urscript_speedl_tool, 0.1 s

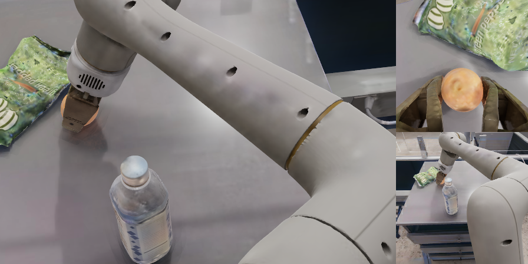R -186 652 518, -42 91 7, 18 1 98, 49. Camera 681, 0 81 59, 100 0 0

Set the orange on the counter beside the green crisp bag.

speedl(in_tool([0.001, -0.004, -0.005, 0.00, 0.00, 0.00]), a=5)
rq_move(234)
